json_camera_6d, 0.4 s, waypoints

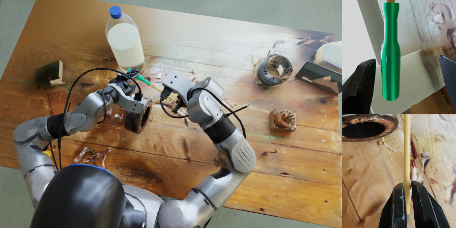R 23 -37 672, -38 8 92, 54 -79 29, 6. L -111 -112 699, 51 -52 69, -35 60 72, 57. Camera 797, 0 -30 -95
{"right": {"position": [0.023, -0.037, 0.672], "rotation": [-0.753, -0.606, -0.257, 0.538, -0.792, 0.289], "gripper": 0.006}, "left": {"position": [-0.111, -0.112, 0.699], "rotation": [0.784, 0.608, -0.126, -0.351, 0.602, 0.717], "gripper": 0.057}}

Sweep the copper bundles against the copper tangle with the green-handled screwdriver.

{"right": {"position": [0.023, -0.036, 0.672], "rotation": [-0.753, -0.605, -0.260, 0.536, -0.792, 0.291], "gripper": 0.000}, "left": {"position": [-0.107, -0.118, 0.686], "rotation": [0.783, 0.611, -0.113, -0.340, 0.573, 0.746], "gripper": 0.058}}
